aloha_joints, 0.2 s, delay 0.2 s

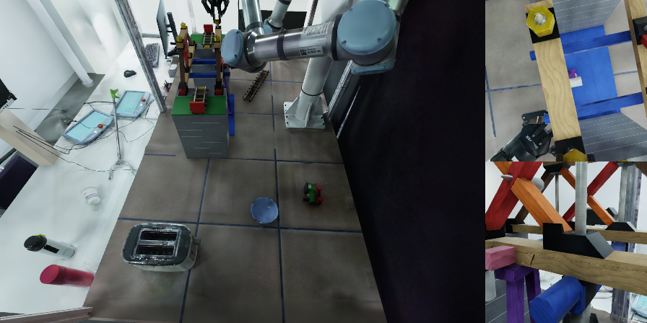R joints 25 -50 112 -226 -57 208, 549 -71 306, 83 53 -18, 54 -84 0, 20. L joints -55 -184 -72 -45 -126 -129, 563 -64 559, -1 -1 -100, 99 -13 -1, 24. Camera 384 1118 1019, 2 -57 -82, -100 -5 1
[-0.962, -3.218, -1.253, -0.790, -2.205, -2.244, 0.27, 0.444, -0.871, 1.947, -3.937, -0.994, 3.636, 0.22]

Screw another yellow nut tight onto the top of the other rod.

[-0.957, -3.209, -1.257, -0.787, -2.202, -1.231, 0.00, 0.444, -0.871, 1.950, -3.934, -0.990, 3.635, 0.00]
